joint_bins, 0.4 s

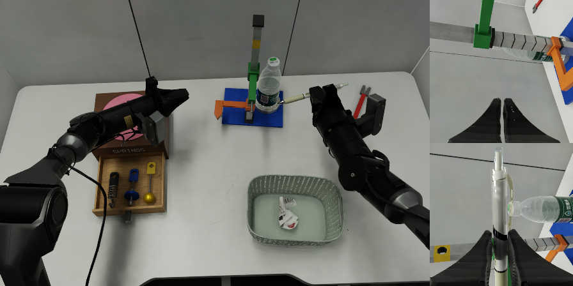R joints 19 90 -53 31 -18 54, 454 -193 263, 95 16 -28, -25 -18 -95, 10. L joints -2 122 -82 76 -57 30, 511 89 202, 49 -85 -16, -21 7 -98, 0. Camera 11 6 880, 48 2 -88, -2 -100 -3

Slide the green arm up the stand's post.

126 133 129 130 92 138 0 111 144 116 110 123 152 0
